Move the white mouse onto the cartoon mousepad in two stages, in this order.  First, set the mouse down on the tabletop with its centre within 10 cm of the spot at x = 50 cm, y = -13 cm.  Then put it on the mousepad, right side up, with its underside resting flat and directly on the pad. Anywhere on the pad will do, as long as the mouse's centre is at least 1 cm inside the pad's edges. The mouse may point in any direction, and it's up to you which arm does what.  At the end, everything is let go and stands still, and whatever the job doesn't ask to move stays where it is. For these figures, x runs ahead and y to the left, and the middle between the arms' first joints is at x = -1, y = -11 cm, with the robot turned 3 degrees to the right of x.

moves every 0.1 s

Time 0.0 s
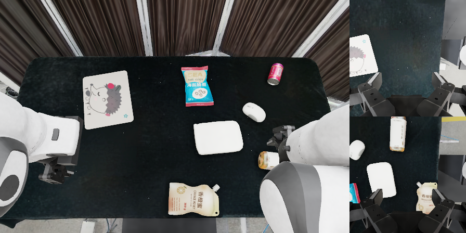C569 R566642272502600504495505400085e559560151 L439641277503600503499503400085e434561156

R503505508500503500500
R506511516500506500500
R510518525499507500500
R511520528499506500500
R511518529500506500500
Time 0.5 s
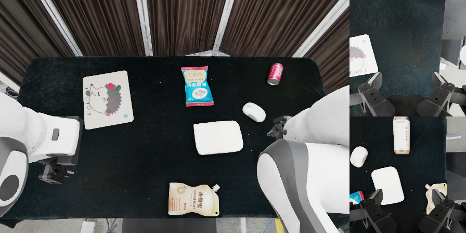C569 R570650281502600504485504401085e559555163 L439641277503600503499503400085e434561156

R511518528500507500500
R512518528499507500500
R512519529499506501500
R512519529500506500500
R511519528500507500500
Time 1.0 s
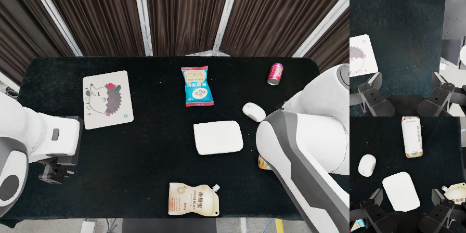C569 R576660295502600503473504404085e561552184 L439641277503600503499503400085e434561156

R510519527500507500500
R511519529499506500500
R512519529499506500500
R512519529500507500500
R511519528500507500500
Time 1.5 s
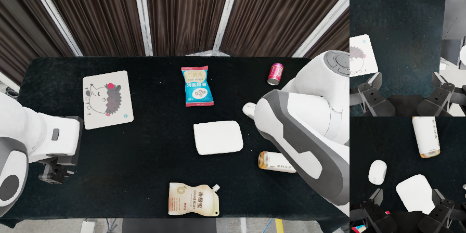C569 R582670310502600502461503408085e564554203 L439641277503600503499503400085e434561156

R511519527500506501500
R511519528499506501500
R512519529500507500500
R511521528499507500500
R510521527500506500500
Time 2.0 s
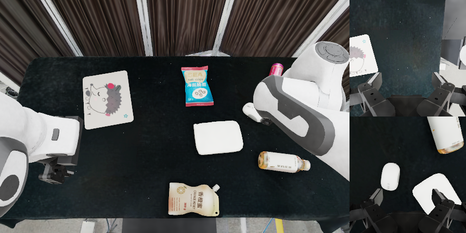C569 R587680323501600502450502414085e567559220 L439641277503600503499503400085e434561156

R510523526499506500500
R510524525500507501500
R508527523500507501500
R509528521500506500500
R505516512499504500500
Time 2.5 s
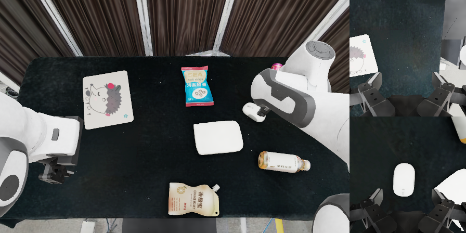C569 R592693334501600501440501420085e570568235 L439641277503600503499503400085e434561156

R503515509500503500500
R503515507500504500500
R504522508500504500500
R502515507
R500508504500502500500
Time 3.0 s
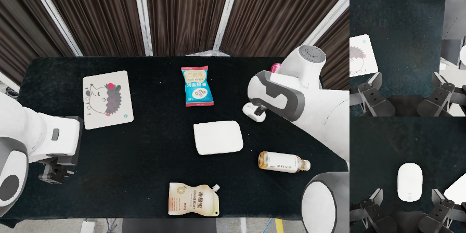C569 R593701337501600501436501423085e571573241 L439641277503600503499503400085e434561156

R500507501
R501512500499502500500
R501512501
R501508502500502500500
R500506502
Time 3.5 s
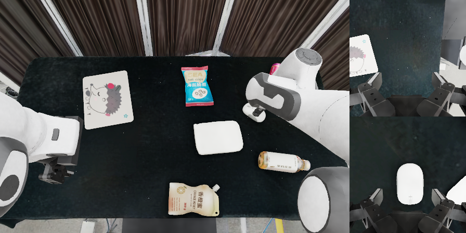C569 R593705337501600500434501425085e571575243 L439641277503600503499503400085e434561156

R501508501500502500500
R501509502
R500505501
hold
hold
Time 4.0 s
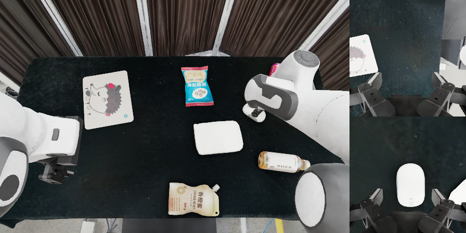C569 R593707338501600500432501426085e571576244 L439641277503600503499503400085e434561156

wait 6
R499508499
R497515497500498500500
R497521497500497500500
R497520498501497500500
R499514500
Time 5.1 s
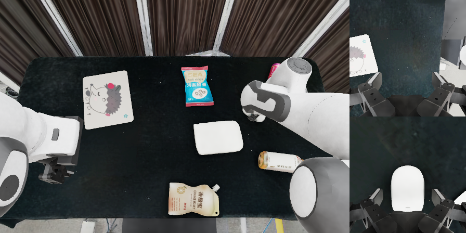C569 R592715336501600500435501424085e571579247 L439641277503600503499503400085e434561156

R500510500
R500506500
R500504501
R499502501500500501460
R499502501500500501460
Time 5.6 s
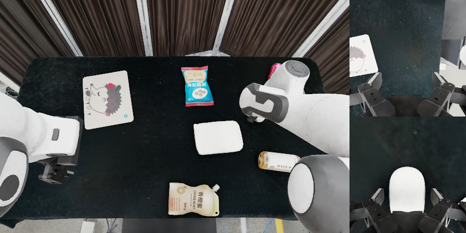C569 R592717336501600500435500424076e571580248 L439641277503600503499503400085e434561156

R500501501500500501460
R500501501500500500460
R500500501500500500460
R500501500500500500460
R500500501500500500460
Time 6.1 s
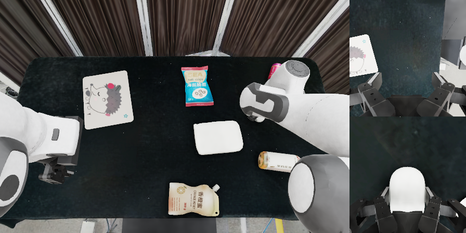C569 R592717336500600500435500424057e571580248 L439641277503600503499503400085e434561156

R500500501500500500460
hold
hold
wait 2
R500491500
R500482500
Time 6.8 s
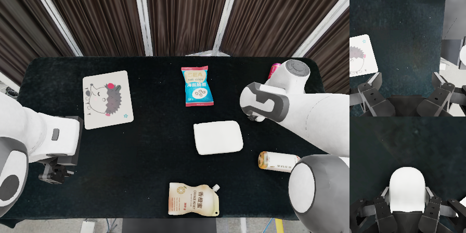C569 R592716337500600500435500424057e571580247 L439641277503600503499503400085e434561156

R499469499
R498463497
R487466494
R476471493
R481486495
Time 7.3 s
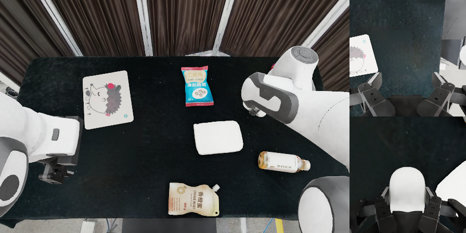C569 R586700336500600500435500424057e569572240 L439641277503600503499503400085e434561156

R494496497
R506502499
R503500500
R498498501
R498499500
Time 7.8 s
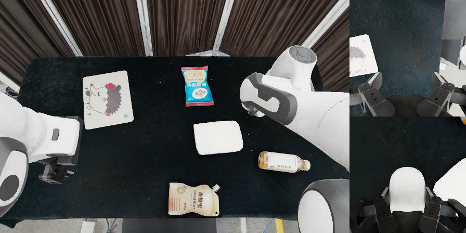C569 R586700335501600500435500424057e568571239 L439641277503600503499503400085e434561156

hold
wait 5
R489500498
R477500495
R467499492
R466499492
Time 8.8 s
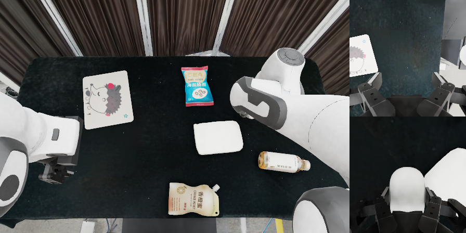C569 R577700333500600500435500424057e565570238 L439641277503600503499503400085e434561156

R470500493
R470501493
R469500493
R469499492
R469499493
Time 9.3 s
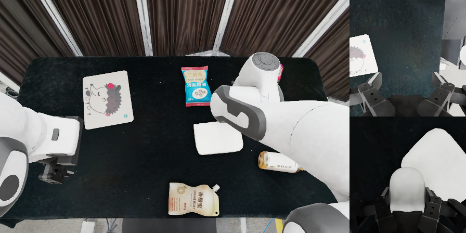C569 R561700330500600500435500424057e560567235 L439641277503600503499503400085e434561156

R470500493
R469500493
R469500493
R469500493
R469500493
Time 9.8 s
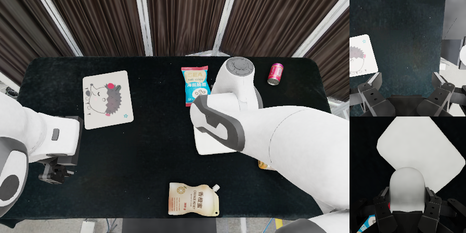C569 R542700326500600500435500424057e555566233 L439641277503600503499503400085e434561156

R469500493
R469499493
R469500493
R469500493
R469500493
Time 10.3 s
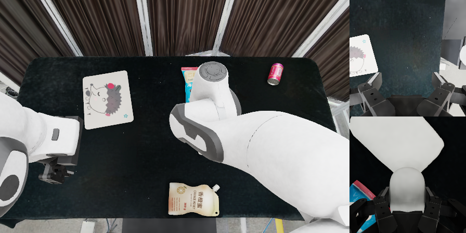C569 R525700322500600500435500424057e550566231 L439641277503600503499503400085e434561156

R469500494
R469500495
R469500495
R469502494
R469503494
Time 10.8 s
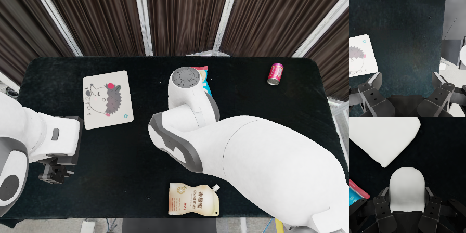C569 R510700318500600500435500424057e545566231 L439641277503600503499503400085e434561156

R472511496
R475518497
R487514500
R494515501
R498515502
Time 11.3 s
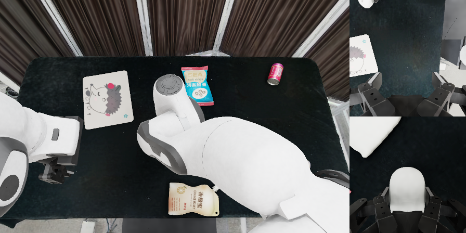C569 R500707316500600500435500424057e541570234 L439641277503600503499503400085e434561156

R496520501
R496515501
R498508502
R501506502
R501510501
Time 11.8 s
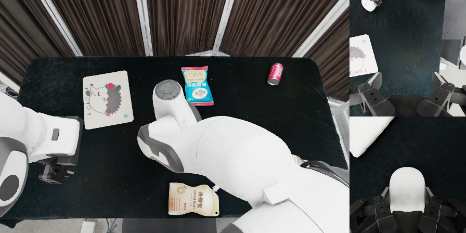C569 R499713316500600500435500424057e539573238 L439641277503600503499503400085e434561156

R499511502
R499508502
R499506502
R500507501
R500507501
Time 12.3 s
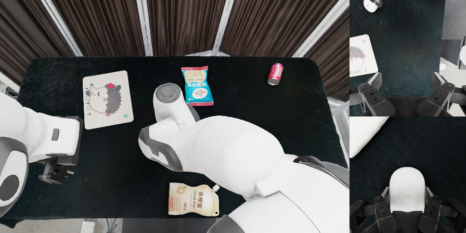C569 R499716316500600500435500424057e538575239 L439641277503600503499503400085e434561156

R499504502
R499501502
hold
hold
hold
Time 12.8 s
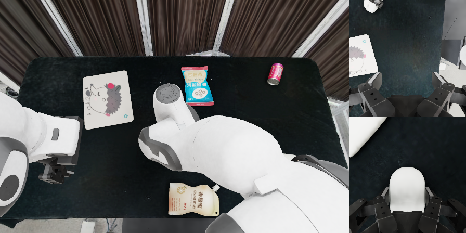C569 R499717316500600500435500424057e538576240 L439641277503600503499503400085e434561156

R500500501500500499528
R500500501500500500528
R500499501500500500528
R500498500500500500520
R500485499500500500510
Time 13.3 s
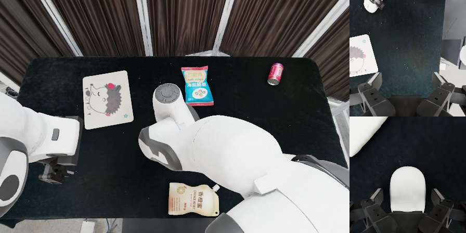C569 R499717316501600500435501424084e538575239 L439641277503600503499503400085e434560157

R500473499
R501463498 L507505505500503500500
R501464497 L514511509500506500500
R506469495 L522518515500507500500
R511470493 L524520517500506500500
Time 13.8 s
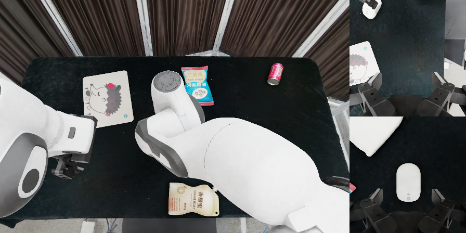C569 R500700316501600501435501424085e542567231 L445646280502600503491503400085e434558162

R519474489 L525520517500506500500
R522477487 L525519517499507500500
R526483486 L525518518499507500500
R527485486 L524518518500506500500
R528486485 L525519517500506500500
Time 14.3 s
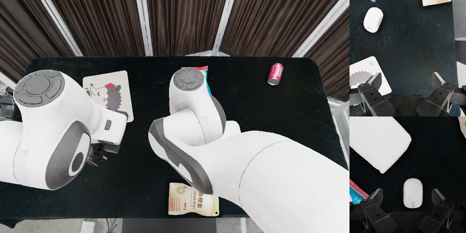C569 R512690311501600500435501424085e548560221 L456655288502600502480502402085e435554176

R528486485 L525519516500507500500
R528486485 L525519518499507500500
R528486486 L525519518500506500500
R528486486 L525519518500506500500
R527486486 L525519517500507500500
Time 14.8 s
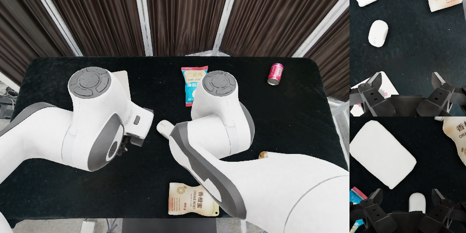C569 R528682304501600500435501424085e555555208 L471666297502600502466502406085e439552194

R528486485 L524519517499507500500
R528486485 L524519518500506500500
R528486485 L524519518500506501500
R527486486 L524519517500507501500
R527486486 L524521517499507500500
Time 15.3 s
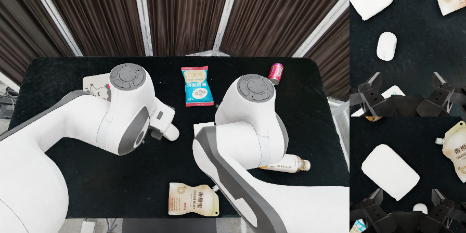C569 R542675297501600500435501424085e560552195 L483676305501600501455501411085e443554210

R528486486 L523522517500507500500
R529486486 L521524516500506500500
R529486486 L521524515500506501500
R528486486 L519526514500507501500
R528486485 L518527514500507500500
